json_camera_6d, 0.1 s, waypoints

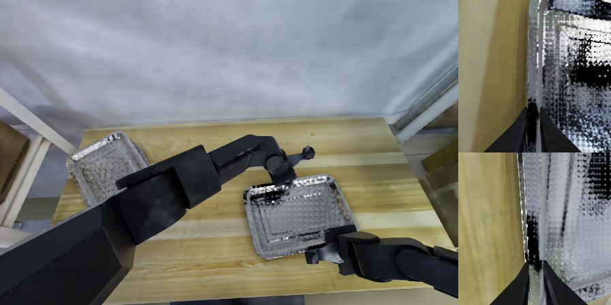R 275 249 559, -3 27 96, -16 -95 26, 15. L 186 92 649, 47 56 68, 18 70 -70, 14. Base. Camera 646, -1 -50 -87
{"right": {"position": [0.275, 0.249, 0.559], "rotation": [-0.986, 0.147, -0.076, -0.162, -0.953, 0.257], "gripper": 0.015}, "left": {"position": [0.186, 0.092, 0.649], "rotation": [0.863, -0.450, -0.230, 0.177, 0.695, -0.697], "gripper": 0.014}, "base": [0.000, 0.000, 0.000]}

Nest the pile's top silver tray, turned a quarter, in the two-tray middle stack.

{"right": {"position": [0.276, 0.248, 0.559], "rotation": [-0.986, 0.150, -0.070, -0.163, -0.952, 0.259], "gripper": 0.048}, "left": {"position": [0.186, 0.091, 0.649], "rotation": [0.861, -0.450, -0.238, 0.173, 0.698, -0.695], "gripper": 0.048}, "base": [0.000, 0.000, 0.000]}
